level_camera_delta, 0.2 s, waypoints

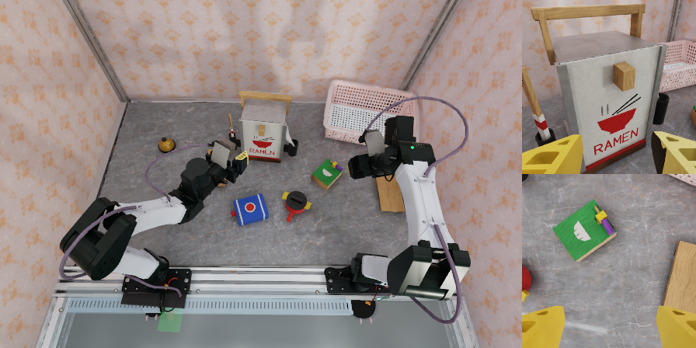R 312 730 450, -9 90 43, 98 0 19, 61. L -67 731 509, 56 10 82, 83 -3 -56, 44. Camera 939, 1 86 50, 100 -1 0

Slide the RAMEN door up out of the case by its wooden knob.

R499498505503500500501 L530500510493454506501
